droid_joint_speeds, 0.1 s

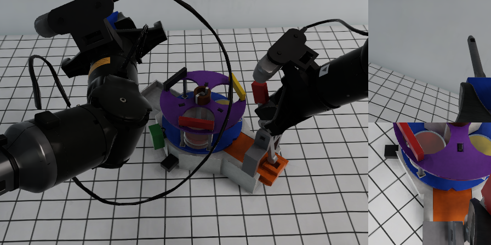R joints 22 92 -70 23 40 -41, 369 -76 180, 38 48 -79, 77 -64 -1, 12. L joints -40 91 -61 -78 -49 47, 442 155 298, 98 15 -11, 18 -94 29, 24. Camera 17 48 581, 64 1 -77, -1 -100 -2

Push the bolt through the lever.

[0.00, 0.00, 0.05, 0.03, -0.04, -0.04, 0.95, 0.00, 0.00, 0.00, 0.00, 0.00, 0.00, 1.00]
